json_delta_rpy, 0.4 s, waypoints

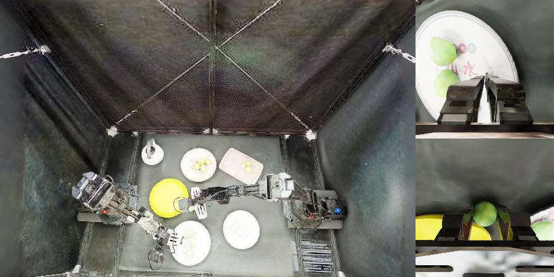R -10 89 15, -14 43 -89, -95 -31 0, 31. L -172 143 17, -21 -41 -89, 17 88 -45, 0. Camera -233 1 1252, 45 1 -89, 3 -100 0

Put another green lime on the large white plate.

{"right": {"position": {"x": 0.1, "y": -5.0, "z": 20.0}, "rotation": {"roll": -0.5, "pitch": -0.9, "yaw": -0.2}, "grip": 0.00}, "left": {"position": {"x": 3.8, "y": 5.9, "z": -5.9}, "rotation": {"roll": 1.9, "pitch": -0.8, "yaw": 0.1}}}
